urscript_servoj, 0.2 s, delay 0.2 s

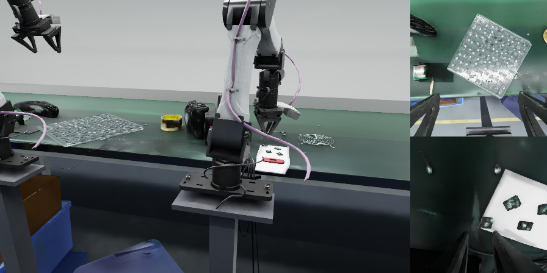R joints -11 108 71 -48 0 61, 350 -375 48, 9 -2 -100, -95 -31 -8, 27. L joints 12 75 91 -80 7 11, 275 349 300, 46 -2 -89, -1 -100 2, 90. Camera -577 -409 337, 92 23 -32, 25 -97 0
servoj([-0.1835, 1.8789, 1.2407, -0.8374, 0.0047, 1.0676]) # right
rq_move(179) # right
servoj([0.2164, 1.3024, 1.5883, -1.3928, 0.1200, 0.1962]) # left
rq_move(0) # left

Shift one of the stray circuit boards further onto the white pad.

servoj([-0.1723, 1.9083, 1.2329, -0.8351, 0.0088, 1.0878]) # right
rq_move(181) # right
